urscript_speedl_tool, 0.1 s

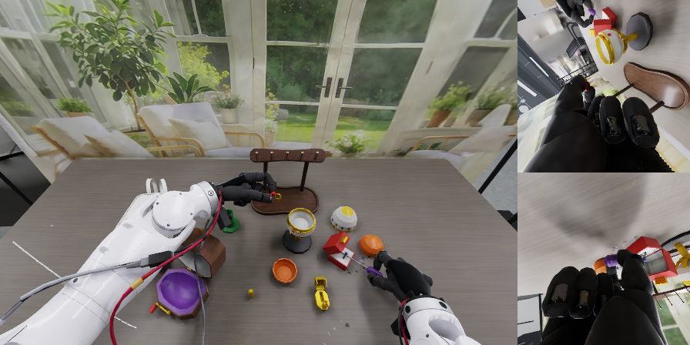R 293 579 249, -51 72 48, -69 0 -73, 14, tips -12 -138 203, -2 -152 194, -10 -118 108, 4 -115 107, 15 -113 96. L 37 421 372, 96 2 -29, 27 28 92, 7, tips -4 148 193, 0 150 177, -8 128 111, 4 125 96, 20 119 86. Camera 616, 0 68 73, 100 0 0

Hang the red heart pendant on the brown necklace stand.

speedl(in_tool([0.000, 0.000, 0.000, 0.00, 0.00, 0.00]), a=5) # right
rq_move(255) # right
set_thumb([0.000, 0.000, 0.000]) # right
set_index([0.000, 0.000, 0.000]) # right
set_middle([0.000, 0.000, 0.000]) # right
set_ring([0.000, 0.000, 0.000]) # right
set_little([0.000, 0.000, 0.000]) # right
speedl(in_tool([-0.073, 0.059, -0.064, -0.21, -0.55, -0.38]), a=5) # left
rq_move(255) # left
set_thumb([0.000, 0.000, 0.000]) # left
set_index([0.000, 0.000, 0.000]) # left
set_middle([0.000, 0.000, 0.000]) # left
set_ring([0.000, 0.000, 0.000]) # left
set_little([0.000, 0.000, 0.000]) # left
